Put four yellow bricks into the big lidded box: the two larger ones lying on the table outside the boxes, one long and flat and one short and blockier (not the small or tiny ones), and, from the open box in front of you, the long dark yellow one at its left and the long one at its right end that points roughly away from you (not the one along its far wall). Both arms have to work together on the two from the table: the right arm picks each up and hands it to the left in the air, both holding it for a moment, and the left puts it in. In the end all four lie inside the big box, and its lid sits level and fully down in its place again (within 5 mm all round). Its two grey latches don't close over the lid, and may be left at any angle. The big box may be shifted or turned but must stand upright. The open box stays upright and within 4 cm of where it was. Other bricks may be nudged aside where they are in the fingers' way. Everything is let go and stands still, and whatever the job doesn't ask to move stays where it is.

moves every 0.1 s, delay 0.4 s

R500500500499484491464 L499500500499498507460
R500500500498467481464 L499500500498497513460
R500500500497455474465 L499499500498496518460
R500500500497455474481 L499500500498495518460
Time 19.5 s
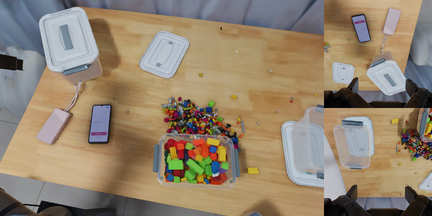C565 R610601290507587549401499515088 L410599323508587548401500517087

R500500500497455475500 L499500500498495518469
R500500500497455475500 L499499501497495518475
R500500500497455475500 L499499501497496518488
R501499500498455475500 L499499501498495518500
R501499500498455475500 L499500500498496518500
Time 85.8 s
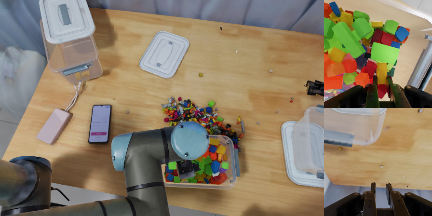C565 R627654343502571571400500503022 L509677293493598518404498474018

L500461501
L500470501
L500484501
L500492501
hold
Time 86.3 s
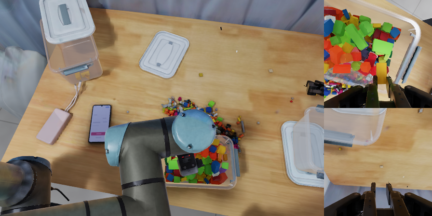C565 R627654343502571571400500503022 L509663293493598518404498474018

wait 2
L499499504
L495499514499500499490
L489498529497499499490
L482498544495498498490
L474496558494497497490
L464496569493497496490
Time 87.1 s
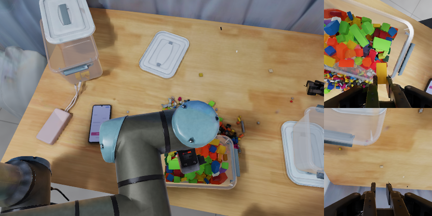C565 R627654343502571571400500503022 L508657295493598518404498474018

L453494577493497495490
L442494582494498493490
L431493584496498492490
L420493583498498491490
L411492579499497491490
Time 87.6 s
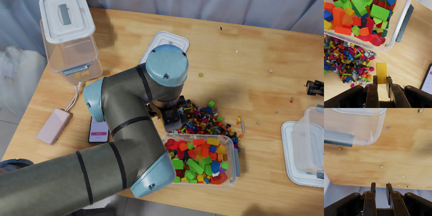C565 R627654343502571571400500503022 L496655322497600508405500470018

L405492572501497490490
L403492563502498491490
L404493552504498492490
L411493541504499494490
L424495530504499495490
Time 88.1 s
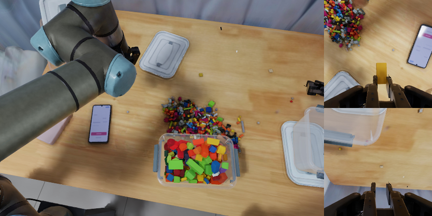C565 R627654343502571571400500503022 L465652356509599505406510467018

L441496521504499497490
L463498512503499498490
L484499505
L497500502
hold
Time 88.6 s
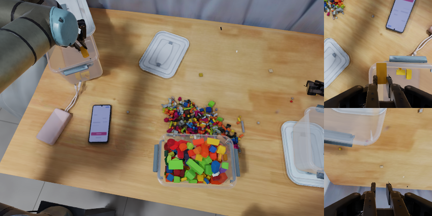C565 R627654343502571571400500503022 L425649378520597511409522465018

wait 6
L500513503
L500543511
L498580517
L496603517
L494600509
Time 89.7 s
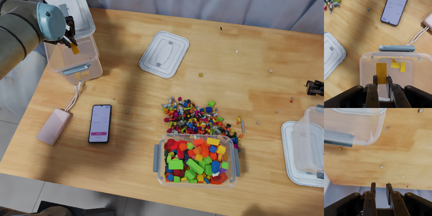C565 R627654343502571571400500503022 L419648381521597513409524465018

L495573503
L497535499
L499509499
hold
hold
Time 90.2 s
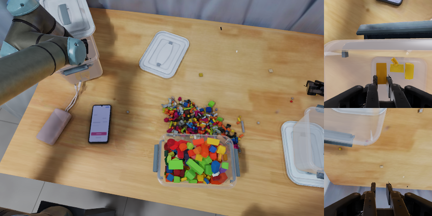C565 R627654343502571571400500503022 L418687386521597513409524465018

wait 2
L500500500500500500514
L500500500500500500509
L500500500500500500509
hold
L500489498
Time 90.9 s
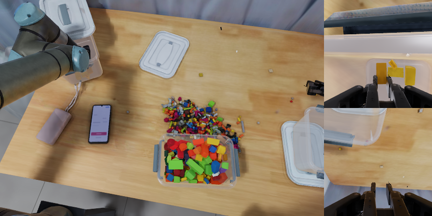C565 R627654343502571571400500503022 L418689386521597513409524465018

L500478497
L501458495
L503448494
L504439492500500500494
L504439491500500500494
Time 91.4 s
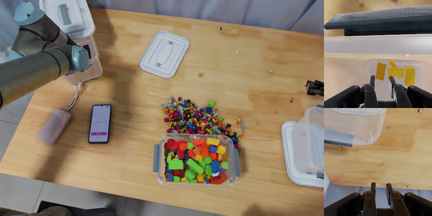C565 R627654343502571571400500503022 L417686385521597512409524465027

L505439493500500502494
L506439494500501504500
L511451500498503511500
L514463503497504516500
L518476507497504520500
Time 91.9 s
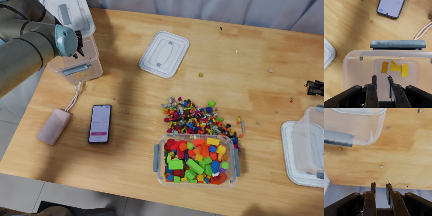C565 R627654343502571571400500503022 L418663382521597512409524465021

L517481508497504521500
L517483509497504521500
L517482509497504521500
L517483508497504520500
L518482508497504520500
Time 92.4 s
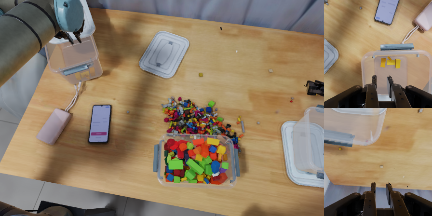C565 R627654343502571571400500503022 L424644382498600508405500469021

L517483508497504520500
L517482509497504520500
L514487507497504516500
L512490506498503512500
L506496503499502506500
